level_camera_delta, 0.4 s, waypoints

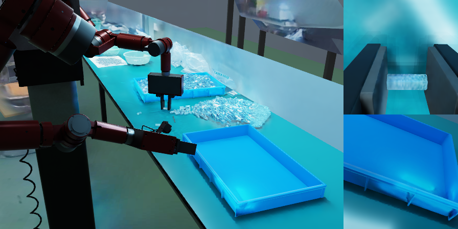R 27 430 798, 86 37 34, 46 -31 -83, 78. L -26 564 1423, 0 100 0, 97 0 -25, 20. Camera 584, 0 39 92, 100 0 0

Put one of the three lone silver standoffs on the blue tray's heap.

R500500500500500500499 L510453552503520494494
